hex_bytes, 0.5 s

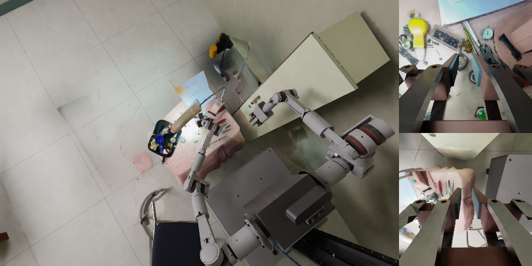R 311 1153 344, -8 100 -5, 58 1 -82, 19. L 12 1395 430, -11 92 37, 95 -1 30, 23. Camera 1436, 0 97 24, 100 0 0

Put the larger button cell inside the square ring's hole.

800800800800800800BE58316E878D981A4463F8F9
